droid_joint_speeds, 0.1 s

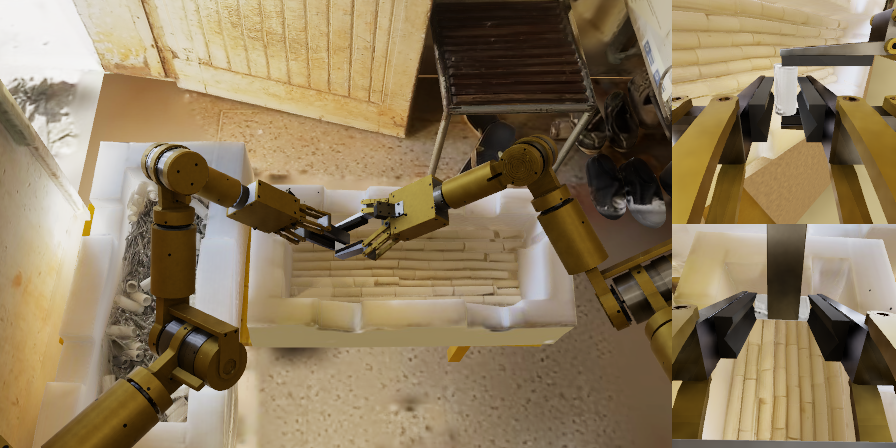R joints -31 75 62 -61 69 86 -53, 503 21 38, 0 71 -71, 100 0 1, 41. L joints 16 113 -112 -63 -13 114 -34, 504 33 39, 0 -71 -71, -1 -71 71, 19. Camera -14 50 1099, 46 -1 -89, 0 -100 1

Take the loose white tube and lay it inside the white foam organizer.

[-0.11, -0.11, 0.02, -0.11, 0.05, 0.00, -0.05, 1.00, -0.03, -0.03, 0.00, -0.04, -0.02, 0.07, 0.00, 0.54]
